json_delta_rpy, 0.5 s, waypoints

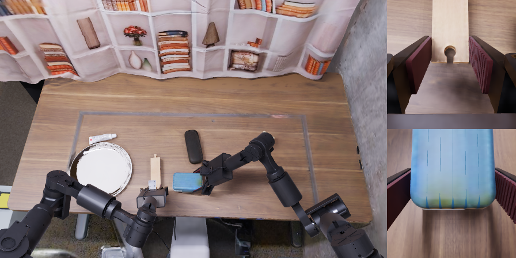R 397 -32 49, 1 50 -86, 100 0 0, 73. L 373 130 41, 50 4 -86, 9 -100 1, 39. Camera -41 -15 1340, 47 0 -88, 1 -100 1

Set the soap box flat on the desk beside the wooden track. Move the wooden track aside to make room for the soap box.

{"right": {"position": {"x": -0.7, "y": 0.3, "z": -23.7}, "rotation": {"roll": 0.1, "pitch": 0.1, "yaw": 0.3}, "grip": 0.76}, "left": {"position": {"x": -0.2, "y": -0.3, "z": -18.1}, "rotation": {"roll": -0.2, "pitch": 0.1, "yaw": 0.2}, "grip": 0.38}}
